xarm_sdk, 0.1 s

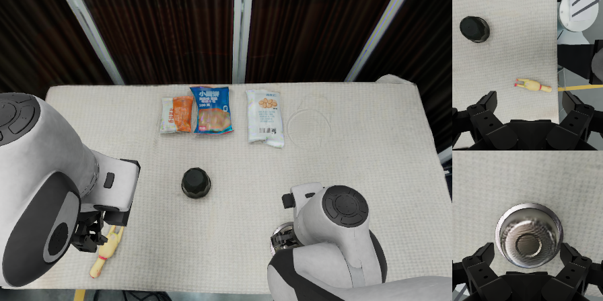R 354 -139 74, -1 0 -100, 30 -95 0, 85. L 322 253 297, -5 1 -100, -100 0 5, 85. Camera 216 33 883, 40 3 -92, 11 -99 1
right.set_servo_cartesian([353.8, -138.6, 74.3, -179.9, 0.4, 17.3])
right.set_gripper_position(849)
left.set_servo_cartesian([322.2, 252.9, 297.3, 177.3, 0.6, -89.8])
left.set_gripper_position(850)

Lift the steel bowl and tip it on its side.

right.set_servo_cartesian([350.0, -143.0, 75.3, -180.1, -0.1, 17.0])
